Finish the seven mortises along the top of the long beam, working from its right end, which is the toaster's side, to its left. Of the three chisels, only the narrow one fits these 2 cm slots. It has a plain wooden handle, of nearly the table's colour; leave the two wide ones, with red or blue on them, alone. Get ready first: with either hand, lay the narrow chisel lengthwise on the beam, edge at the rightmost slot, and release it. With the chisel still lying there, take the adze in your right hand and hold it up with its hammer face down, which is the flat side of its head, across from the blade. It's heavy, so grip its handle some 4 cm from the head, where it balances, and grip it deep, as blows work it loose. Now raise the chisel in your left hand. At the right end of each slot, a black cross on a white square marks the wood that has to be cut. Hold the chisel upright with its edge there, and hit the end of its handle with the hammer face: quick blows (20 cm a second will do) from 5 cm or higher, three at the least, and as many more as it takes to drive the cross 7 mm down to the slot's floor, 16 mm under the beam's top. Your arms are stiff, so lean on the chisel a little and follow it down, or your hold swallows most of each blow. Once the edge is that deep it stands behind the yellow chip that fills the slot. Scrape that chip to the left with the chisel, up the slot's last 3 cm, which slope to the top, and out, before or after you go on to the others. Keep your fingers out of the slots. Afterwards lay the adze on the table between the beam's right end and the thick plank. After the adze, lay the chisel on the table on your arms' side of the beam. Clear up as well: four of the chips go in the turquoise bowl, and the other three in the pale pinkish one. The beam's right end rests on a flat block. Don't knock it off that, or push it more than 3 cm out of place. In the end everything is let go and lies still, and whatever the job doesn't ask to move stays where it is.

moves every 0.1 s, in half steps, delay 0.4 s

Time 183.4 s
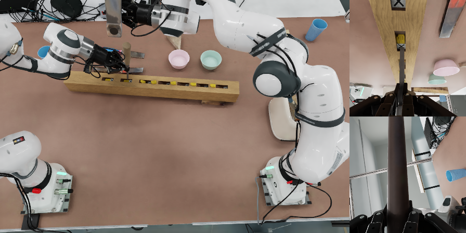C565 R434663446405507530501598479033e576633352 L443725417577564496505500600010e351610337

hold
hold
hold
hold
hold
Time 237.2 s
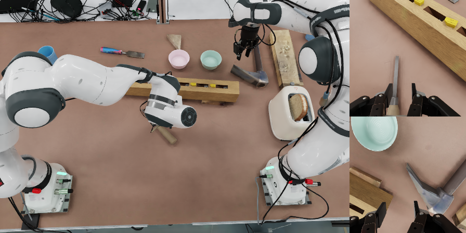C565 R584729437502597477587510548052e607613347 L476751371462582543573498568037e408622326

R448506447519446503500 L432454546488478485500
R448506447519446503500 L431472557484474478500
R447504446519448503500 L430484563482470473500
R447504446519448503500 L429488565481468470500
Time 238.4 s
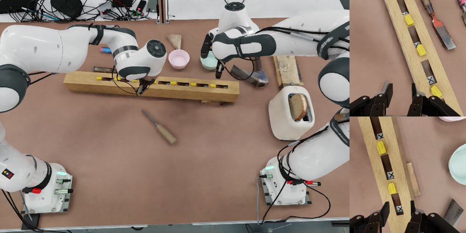C565 R551729412501600493525506596040e606604328 L460734398476596516540494592037e388612329

R507504504512494499500 L468486520492486485500
R506504505510496498500 L471486517494488486500
R506504505510496498500 L471486517496490487500
R506504505510496498500 L475486514495492488500
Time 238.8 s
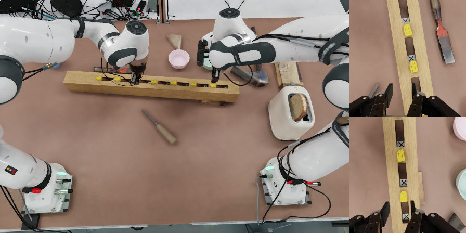C565 R546728407500600496511504599040e606603325 L453734408487599507523496597037e383611332

R506502501507498499500 L478486507496496491500
R505500498 L478486507497498492500
R504498500 L482486509497496492500
L482486509497496492500
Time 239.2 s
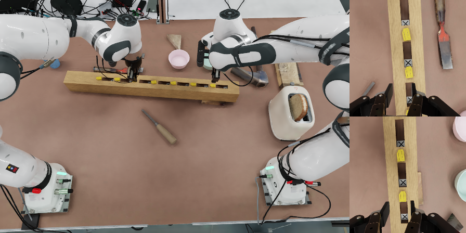C565 R546729408500600498510502600040e606602325 L450734412493600503514498599037e381611334

L479486510497496492500
L483488507496500494500
L485488504
L489488499e498492486
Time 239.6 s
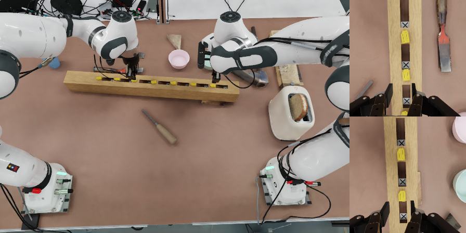C565 R547729407500600500508500600040e607602324 L449734414496600501510499600037e380611334

L492488498e499492484
L493488496
L494488495
L494490495
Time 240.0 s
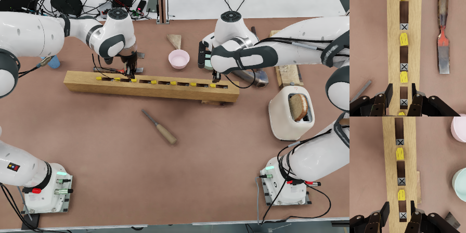C565 R547728407500600501509499600040e607602323 L448734416498600500507500600037e379611335

L492494494
L493498492
L494502490
L495504493
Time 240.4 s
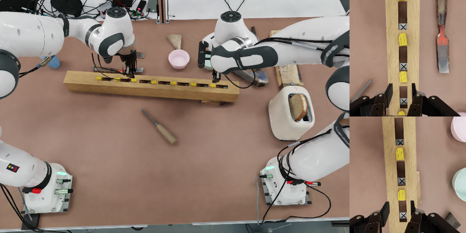C565 R547728407500600501509499600040e607602323 L448733416500600500509500600037e379611334

L496502494
hold
hold
hold
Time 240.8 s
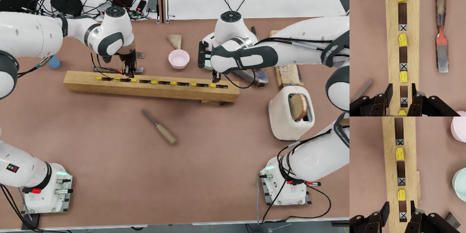C565 R547728407500600501509499600040e607602323 L447732416500600500509500600037e379611333

hold
hold
hold
hold
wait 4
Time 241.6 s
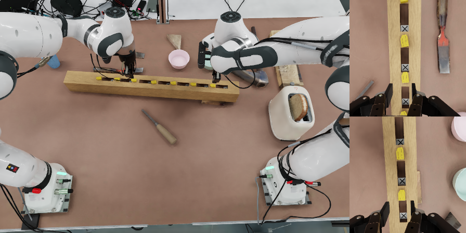C565 R547729407500600500509500600040e607602324 L447732415500600500509500600037e379610333

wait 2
R500518500 L501518503
R500536500 L501536503
R499552502 L500552504
R499558502 L504562506
R502556501 L508562511
R503546499 L509558513
R504532497 L510546516
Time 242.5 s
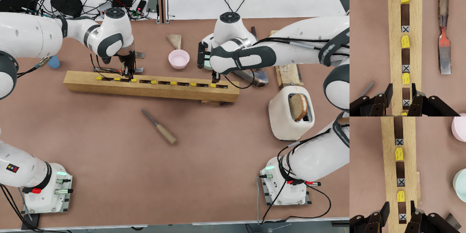C565 R547731408501600500509500600040e606603325 L446733414499600499509501600037e379611333

R504522497 L508538515
R504518497 L508534515
R504516497 L508532515
R504516496 L508530515
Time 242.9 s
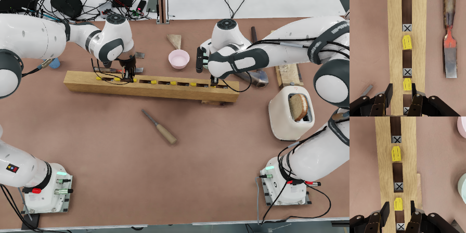C565 R546739408501600499509500600040e603605330 L446740414500600498509502600037e380612335

R504518496 L506532514
R506518496 L506532514
R507514495 L505528516506500501500
R507508495 L505524516506500501500
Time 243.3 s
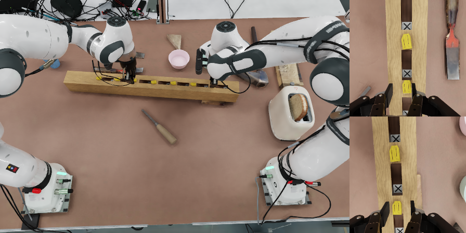C565 R546742409501600500509500600040e602606331 L446743414500600497509503600037e381613337

R505504494 L504520513506500501500
R505502494 L504518513
R505500494 L504516513
R505500494 L503516513
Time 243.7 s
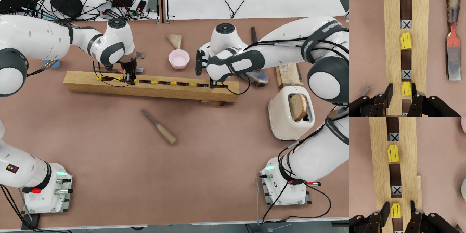C565 R546744409501600499509500600040e601606333 L446745414500600497509503600037e381614338

R505500494 L503512508
R505500494 L502506505
R506500492 L502506505
R506500492 L502506505
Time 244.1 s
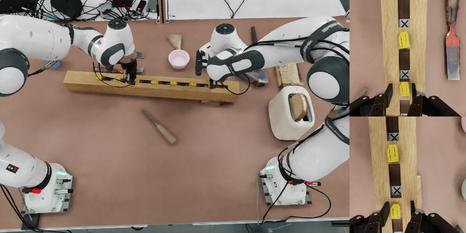C565 R546744409501600500509500600040e601607333 L446746415500600499509501600037e381614338

R506500492 L500506504
R505500494 L500506504
R505500494 L500506504
R504500496 L500506504
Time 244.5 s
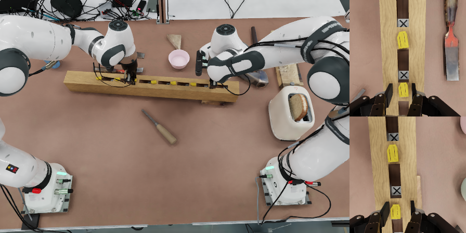C565 R546744409500600501509499600040e601606333 L447746415500600500509500600037e382615339

R504500497498500499460 L500506504500500500463
R501500498498500499460 L501506503500500500463
R501500498498500499461 L501506503500500500464
R501496498498500499478 L500508496497500501481
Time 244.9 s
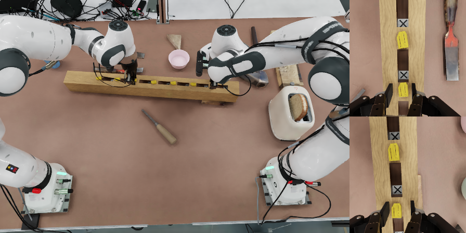C565 R546744408500600501509499600040e602606332 L447746415500600500509500600037e382615339

R498496499498500499484 L500508496497500501484
R498496499498500499484 L500508496497500501484
R498496499498500499484 L500508496497500501484
L500508496
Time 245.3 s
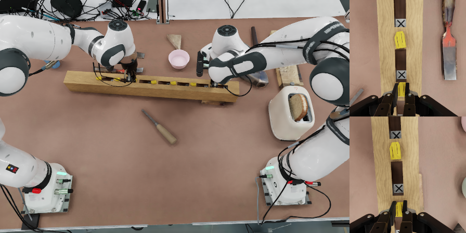C565 R547744408500600501509499600016e602606331 L447746416500600501509499600016e382615339

L500508496
L500508496
L500508496
R497498501 L500508496
R496498503 L500508496
R496498504 L500508496
R496498504 L500508496
R496498504 L500508496
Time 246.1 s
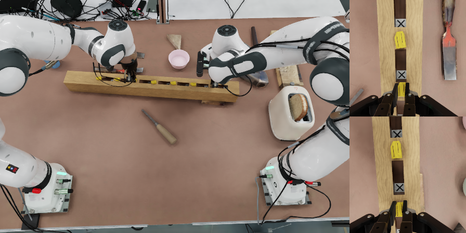C565 R547744407501600500509500600016e602606331 L447746416500600501509499600016e382615339

R495498506 L500508496
R495498506 L500508496
R496498504 L500508496
R496500503 L500508496
L500508496
